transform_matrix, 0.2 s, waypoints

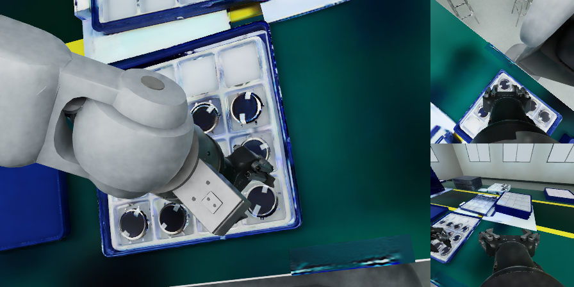R 296 -344 166, 77 21 -60, 27 -96 1, 102. L 183 -71 40, -13 -11 -99, -63 77 0, 51. Camera 114 -225 697, 22 29 -93, -12 -94 -32
right matrix: 0.576 0.273 0.770 0.296 0.171 -0.962 0.213 -0.344 0.799 0.009 -0.601 0.166; gripper: 0.102
left matrix: -0.762 -0.634 -0.131 0.183 -0.625 0.773 -0.109 -0.071 0.171 -0.001 -0.985 0.040; gripper: 0.051

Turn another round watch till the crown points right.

left matrix: -0.762 -0.634 -0.133 0.184 -0.624 0.774 -0.110 -0.072 0.172 -0.001 -0.985 0.029; gripper: 0.048
